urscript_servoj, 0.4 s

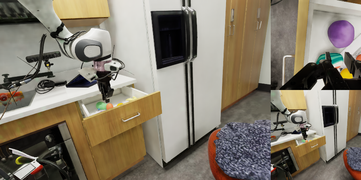R joints -4 13 19 -133 14 146 9, 501 166 140, -3 22 -97, 10 97 22, 31. Camera 186 -446 389, 62 72 -32, 71 -69 -15
servoj([-0.0708, 0.2182, 0.3264, -2.3177, 0.2452, 2.5443, 0.1487])
rq_move(166)

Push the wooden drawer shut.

servoj([-0.2994, 0.2786, 0.3404, -2.2110, 0.5851, 2.3826, -0.2330])
rq_move(255)
